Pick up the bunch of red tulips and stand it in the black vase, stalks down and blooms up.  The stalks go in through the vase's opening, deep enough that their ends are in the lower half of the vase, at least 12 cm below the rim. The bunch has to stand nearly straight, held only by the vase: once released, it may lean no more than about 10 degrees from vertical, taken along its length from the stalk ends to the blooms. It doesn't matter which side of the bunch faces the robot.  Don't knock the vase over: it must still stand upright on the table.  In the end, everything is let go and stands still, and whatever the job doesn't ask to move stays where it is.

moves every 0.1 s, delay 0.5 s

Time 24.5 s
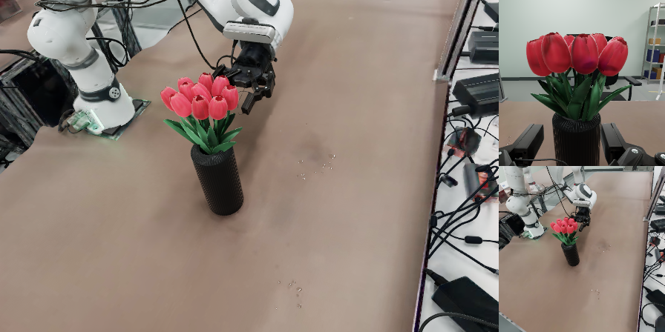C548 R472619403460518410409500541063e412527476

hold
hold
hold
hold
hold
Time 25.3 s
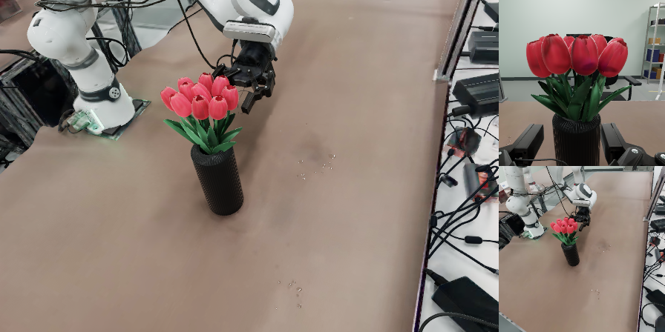C548 R472618403460518410409500541063e412527476

done
